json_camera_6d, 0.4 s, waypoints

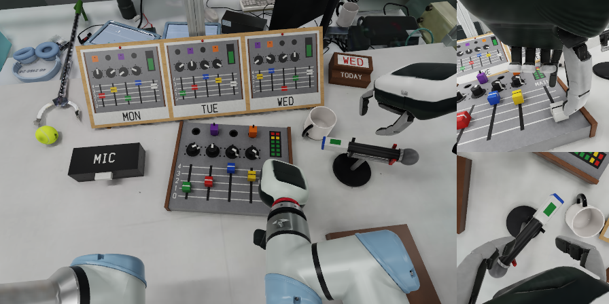R 348 -71 593, 0 46 89, -37 -82 43, 49, tips 29 99 208, 31 162 208, 11 102 144, -14 105 142, -31 108 141. L 147 129 698, 0 46 89, 7 -88 46, 60, tips -33 87 216, -35 160 216, -14 98 148, 10 103 143, 26 109 141. Camera 779, 0 -46 -89
{"right": {"position": [0.348, -0.071, 0.593], "rotation": [-0.927, 0.335, -0.167, -0.374, -0.824, 0.425], "gripper": 0.049, "thumb": [0.029, 0.099, 0.208], "index": [0.031, 0.162, 0.208], "middle": [0.011, 0.102, 0.144], "ring": [-0.014, 0.105, 0.142], "little": [-0.031, 0.108, 0.141]}, "left": {"position": [0.147, 0.129, 0.698], "rotation": [-0.998, -0.061, 0.030, 0.068, -0.885, 0.461], "gripper": 0.060, "thumb": [-0.033, 0.087, 0.216], "index": [-0.035, 0.160, 0.216], "middle": [-0.014, 0.098, 0.148], "ring": [0.010, 0.103, 0.143], "little": [0.026, 0.109, 0.141]}}

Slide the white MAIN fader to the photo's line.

{"right": {"position": [0.348, -0.071, 0.593], "rotation": [-0.927, 0.335, -0.167, -0.375, -0.824, 0.425], "gripper": 0.057, "thumb": [0.029, 0.100, 0.208], "index": [0.031, 0.161, 0.208], "middle": [0.011, 0.102, 0.144], "ring": [-0.014, 0.105, 0.142], "little": [-0.031, 0.108, 0.141]}, "left": {"position": [0.148, 0.147, 0.735], "rotation": [-0.998, -0.060, 0.033, 0.068, -0.885, 0.460], "gripper": 0.041, "thumb": [-0.031, 0.091, 0.214], "index": [-0.033, 0.149, 0.214], "middle": [-0.015, 0.098, 0.148], "ring": [0.010, 0.103, 0.143], "little": [0.026, 0.109, 0.141]}}
